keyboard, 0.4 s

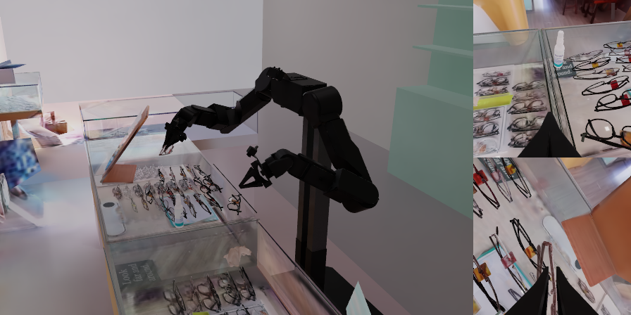R -310 674 1985, -54 69 -49, -84 -44 31, 8. L 20 658 1522, -85 50 -16, -18 0 98, 0. Base. Camera 1010, 0 34 94, 100 0 0

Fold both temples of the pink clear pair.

R> a43 f26 w5 i11 e12 j2 x8 L> a2 r1 s1
